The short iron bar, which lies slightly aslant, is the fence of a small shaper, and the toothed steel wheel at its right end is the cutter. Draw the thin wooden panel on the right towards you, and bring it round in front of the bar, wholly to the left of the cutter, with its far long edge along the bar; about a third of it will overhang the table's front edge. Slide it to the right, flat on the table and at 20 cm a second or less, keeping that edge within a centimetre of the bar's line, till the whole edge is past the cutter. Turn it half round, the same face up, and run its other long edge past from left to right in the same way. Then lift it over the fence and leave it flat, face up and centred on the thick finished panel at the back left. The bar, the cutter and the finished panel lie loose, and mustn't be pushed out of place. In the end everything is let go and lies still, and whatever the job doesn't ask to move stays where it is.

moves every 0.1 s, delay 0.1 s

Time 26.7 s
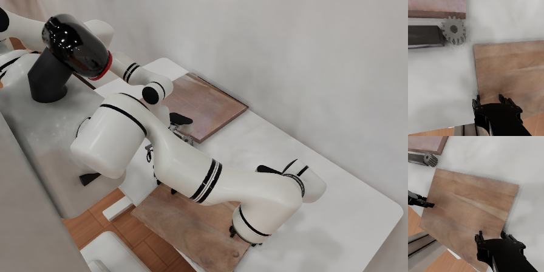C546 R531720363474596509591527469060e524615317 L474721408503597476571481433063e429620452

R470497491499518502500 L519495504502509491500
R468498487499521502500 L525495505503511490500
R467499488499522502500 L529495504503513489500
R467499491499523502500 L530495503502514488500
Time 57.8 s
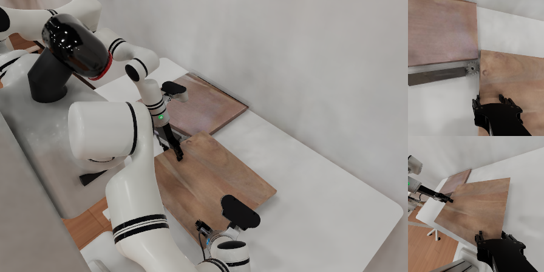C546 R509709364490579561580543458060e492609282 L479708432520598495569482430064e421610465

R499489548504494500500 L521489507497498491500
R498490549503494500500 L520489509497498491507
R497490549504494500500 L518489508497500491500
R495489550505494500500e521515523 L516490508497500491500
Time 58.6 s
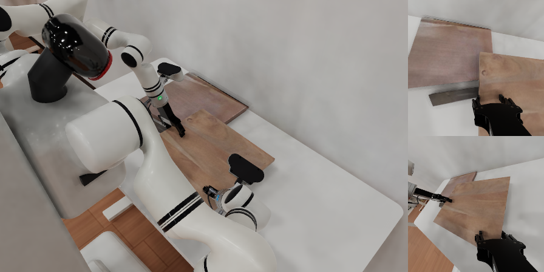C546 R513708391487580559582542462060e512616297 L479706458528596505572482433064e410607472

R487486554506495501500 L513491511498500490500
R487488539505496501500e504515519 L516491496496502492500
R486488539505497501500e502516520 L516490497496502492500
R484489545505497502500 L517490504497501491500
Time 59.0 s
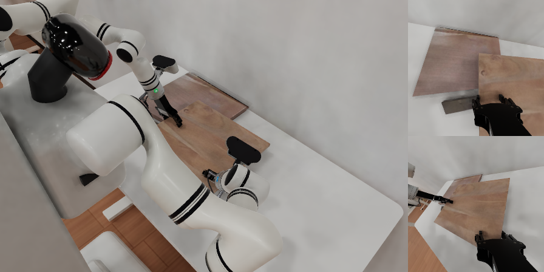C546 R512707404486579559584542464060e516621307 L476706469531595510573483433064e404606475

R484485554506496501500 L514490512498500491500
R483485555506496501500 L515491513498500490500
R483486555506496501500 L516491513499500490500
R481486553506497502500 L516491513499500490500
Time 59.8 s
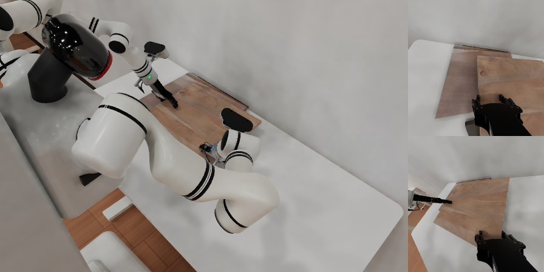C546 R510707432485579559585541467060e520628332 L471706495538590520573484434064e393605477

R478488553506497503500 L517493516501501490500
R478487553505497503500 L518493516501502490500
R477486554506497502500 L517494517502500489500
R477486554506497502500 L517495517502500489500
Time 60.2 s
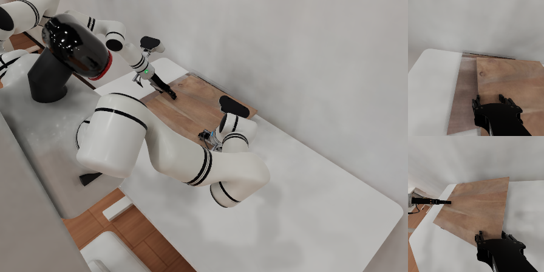C546 R509708446484579559585541468060e518630346 L469706509542587526573484434064e390606477

R477487551505497503500 L517495515502501490500
R478485537505497503500 L521494501500501492500
R478486533505497503500 L521495496499502493500
R480488533505498503500 L522496497500503492500
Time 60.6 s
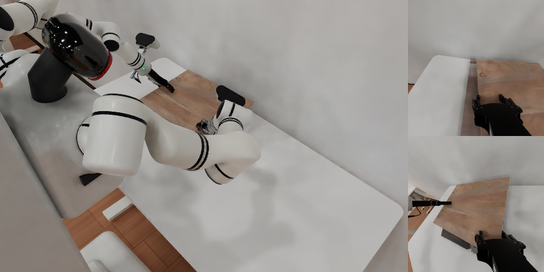C546 R507709458483579558586541469060e515629358 L466707519545584532574486434064e388608477

R478486534505498503500 L521495500499501492500
R478486531505498503500 L521495496499502493500
R479486529505498503500 L523494494499502492500
R481486525505498503500 L525494491499502492500
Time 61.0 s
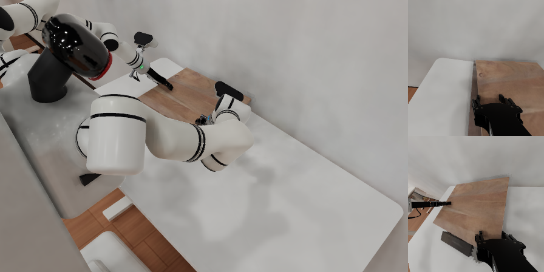C546 R506710464483580558586541469060e512628365 L465708525546582534573486433064e388609476

R480486523505498503500 L524495490498501493500
R480486523505498503500 L524494490498502493500
R480486524505498503500 L524494491498502493500
R480486524505499503500 L524494492499502493500
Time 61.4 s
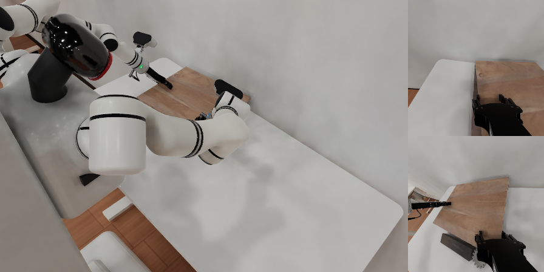C546 R506710466482580558586541470060e510627369 L464709527547581535573486433064e388610476

R479487523505499503500 L524494490499502493500
R480487520505498503500 L524494487498502494500
R481486517505498503500 L524494485497502494500
R481485516505498503500 L525493484497502494500
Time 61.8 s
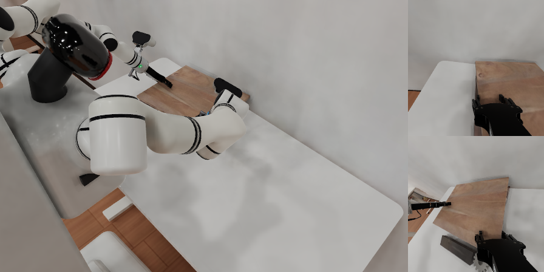C546 R506710468483580558586541469060e509627372 L464709529548580536573487433065e388611476

R481485516505498503500 L524494484497501494500
R482486515505498503500 L524494484498502495500
R482486515505498502500 L525494484498503495500
R482486515505498502500 L526493484498504495500
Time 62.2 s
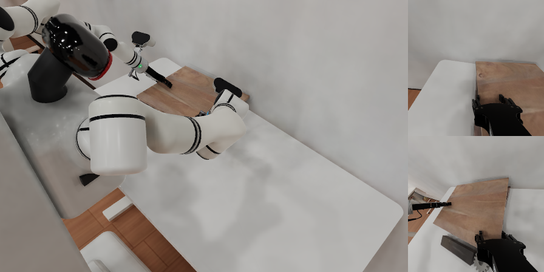C546 R505710469482579558586541470060e509627372 L464709530548580536574486434065e388611476

R483486515505498502500 L526493484498502494500
R483487514504498502500 L526494483497502494500
R483488514504498502500 L527493482498504495500
R483487514504498502500 L527492483497501494500
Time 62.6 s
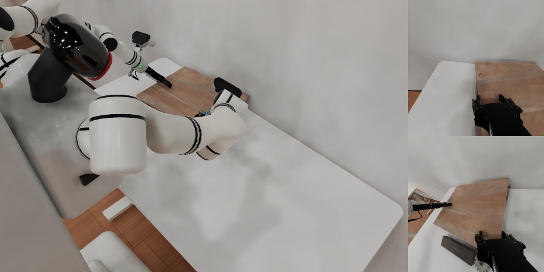C546 R505710469483579559586541469060e509627371 L464709530548580536573486433065e388611476

R483487514504498503500 L526493483498503494500
R483487514505497502500 L527492484499504494500e501505498
R482487515505498502500 L526492484498502494500
R482487515504498502500 L525494483498503495500
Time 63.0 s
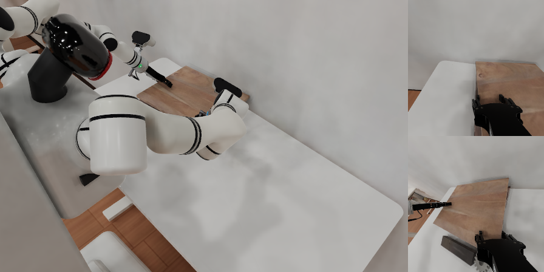C546 R505710469483579559586542470060e509627371 L464708530548579537574486434065e387612475

R483487514504498502500 L525494482497503495500
R483487514504498502500 L525494482497503494500
R483487514505498502500 L526494483497502494500
R483487515505497503500 L525494483497502494500
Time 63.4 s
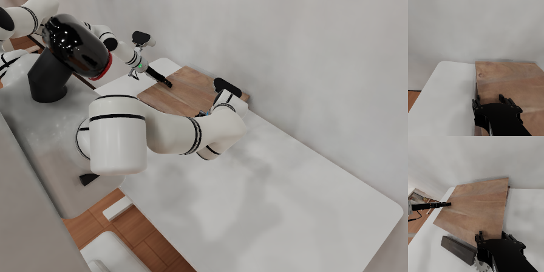C546 R505710469483579558586541469060e509627371 L464709530548580536573486433065e387612475

R483487515504498503500 L526494483498503495500
R482487515504499503500 L526493484498502494500
R482487515505497502500 L525493484498503494500
R482487514505497502500 L526493483498503495500
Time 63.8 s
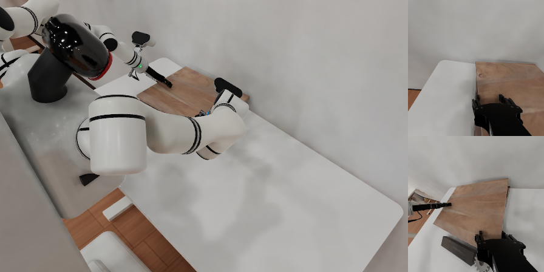C546 R505710469482579558586542469060e509627371 L464709530548580536573486433065e387612475

R482487514504498502500 L527492484497502494500
R482487515504499502500 L527492484499504495500
R483486515505498502500 L526492484497502494500
R483486515505498502500 L526492483498503494500
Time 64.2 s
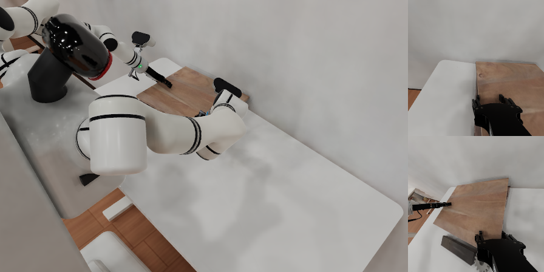C546 R505710469483579558586541469060e509627371 L463709530548580536573486433065e387612475

R483486515505498502500 L527492484497502493500
R483486515505498502500 L526492484498503495500
R483487515505498502500 L526493484497501494500
R482487515504498503500 L526493483499504495500
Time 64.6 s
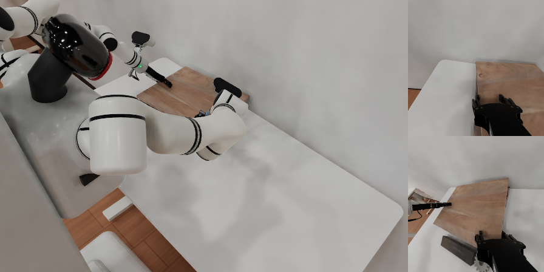C546 R505710469483579559586541469060e509627371 L464709530548580536574485434065e387612475

R483487514504498503500 L526492483498503494500
R482487514504498503500 L526492484498503494500
R482487515504498503500 L526492484498503494500
R482487515505498502500 L526492484498503494500
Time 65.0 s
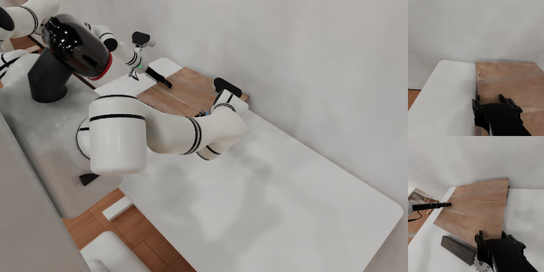C546 R505710469483579558586541469060e509627371 L464709529548580536573486433065e387612475

R482487515505498502500 L526492484498503494500
R482487515505498503500 L526492484498502494500
R483491512504495503500 L521494491497500493500
R483495510504493503500 L516497497498500493500
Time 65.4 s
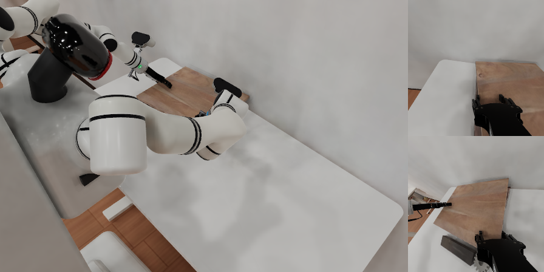C546 R505710469482579559586541471060e509627371 L464709529548580536573486433065e387612475

R482493511503495503500 L515497497497498493500
R482496511503499503500 L515503493498501496500
R483499511503501502500 L517507493498503498500
R484502509502501502500 L517510490496503498500
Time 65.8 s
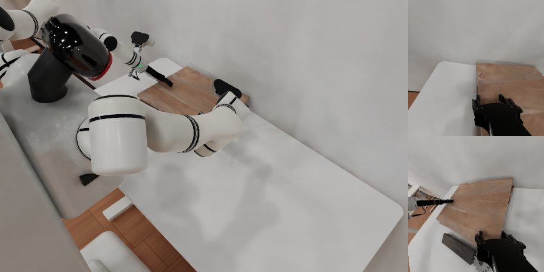C546 R504712469480578559586543473060e507627373 L464710532551578536573484433065e387616474

R486502508 L516510486495502497500
R487500509503500501500 L516508486496501497500
R487497510503500501500 L513507488497501498500
R489499508 L513505488497502498500
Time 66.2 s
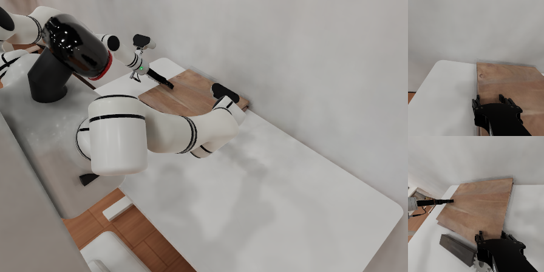C546 R503715469481578559586542471060e505628374 L465713533551578535572483433064e391620471

R490499507 L512505487497502498500
R490497507 L510504488497501499500
R491495508502499501500e498495507 L509503490
R491494509e499495506 L509502490
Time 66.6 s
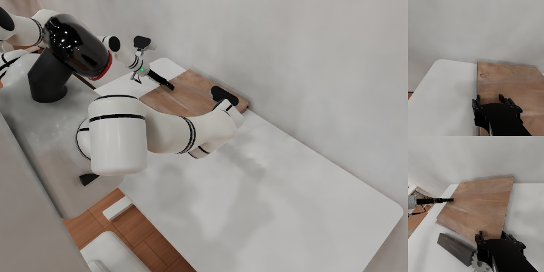C546 R503718468481579559586542472060e504629374 L466715533552578535572483432064e392622470

R493492510 L510501489498501498500
R494492510 L510501489
R492492509 L510501489498502499500
R491492509 L509501489498502499500
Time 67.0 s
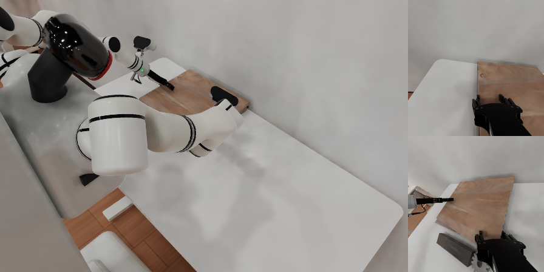C546 R503718469481579559586542472060e504628375 L466715533552578535572483433063e392622470

R491492508 L509501489498502499500
R492493508 L509501489497502499500
R492493508 L510500489497502499500
R492493508 L510501489497501499500
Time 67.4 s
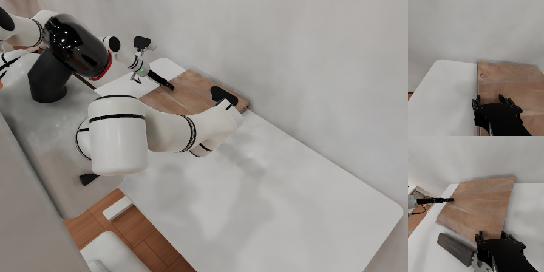C546 R503717469481579559587541472060e504628375 L465715533552578535572483432063e392622470

R491493508 L510501489
R491493508 L510500489
R491493508 L509500489
R491493508 L509501489
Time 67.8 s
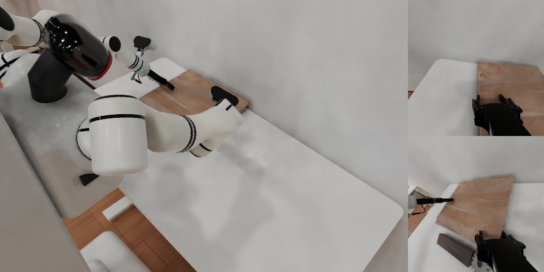C546 R503717469482579559586542471060e504628375 L466715533551578535572483433063e393622470

R491493508 L510501489
R491493508 L509501489
R494495506501499502500 L506501493499501499500
R497497504500500501500 L502501496500500500500
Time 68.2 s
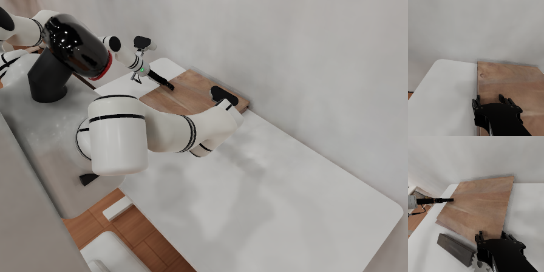C546 R503717469481579559586542472060e504628375 L466715533551578535572483433063e393622470

R498499503 L499500500
R500500501500499499500 L496499503501500501500
R504499498 L494500506
R507498494 L492499509
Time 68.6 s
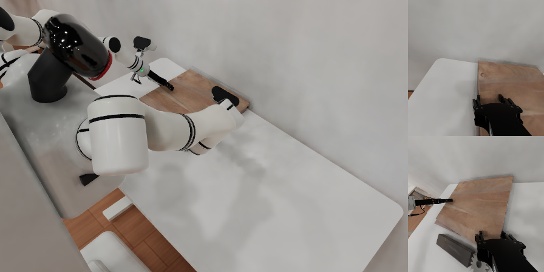C546 R504718468481579558586542471060e505627374 L465715534551578536572484432061e391621471

R503491489499501499500 L486495501499499500500
R497486485 L483491489498499501500
R493477481499500495500 L476480483499501503500
R492471476497502494500 L470471480499502504500
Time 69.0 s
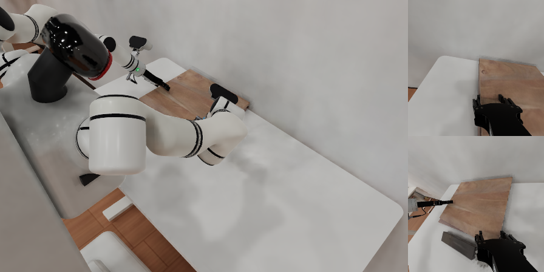C546 R501712465482580558585542468060e511627368 L460713529550580533574481435061e385617473

R489468476498500492500e526481482 L467467479499502504500
R491471476497501492500e517486487 L468466479499501504500
R491477480497500493500 L472471482499502504500
R491481484498501494500 L474476485499502503500
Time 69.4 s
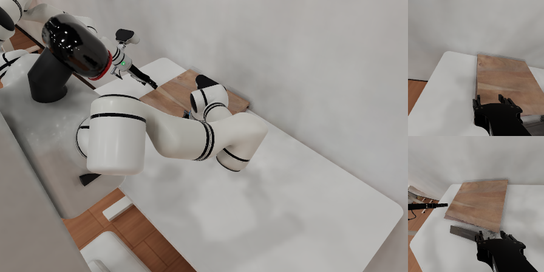C546 R494700455489583555587535464060e520622361 L449702518547584529574481435061e372600477

R496491490499501497500 L484486493e484488497
R500498497 L493495500
R504501499 L497501500
L499501500
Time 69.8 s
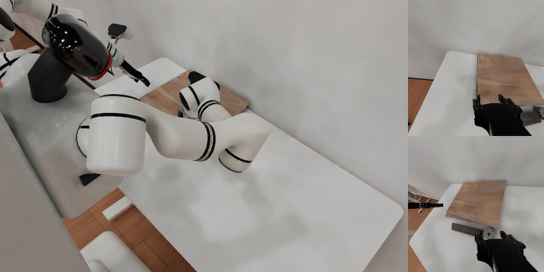C546 R492696452493584554588532463060e521621360 L444697515546585528573482435061e367594476

hold
hold
hold
hold
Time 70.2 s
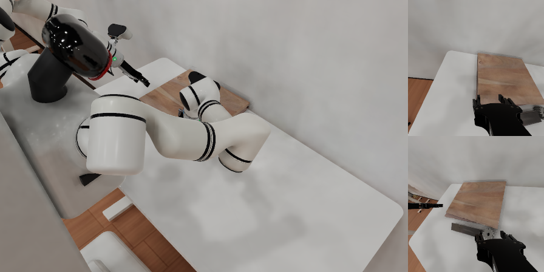C546 R493696452493584554588531463060e521621360 L444697515545585527573482435061e367594476

hold
hold
hold
hold
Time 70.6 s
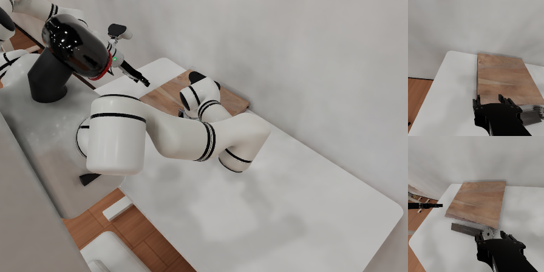C546 R493696452493584554588531463060e521621360 L444697515545585527573482435061e367594476

hold
hold
hold
hold
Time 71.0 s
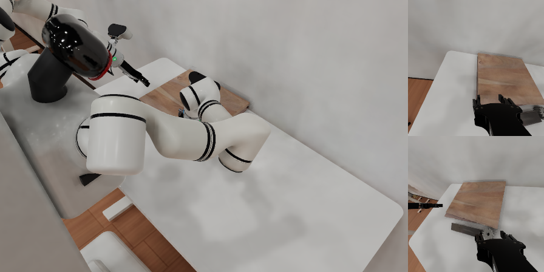C546 R493696452493584554588531463060e521621360 L444697515545585527573482435061e367594476

done
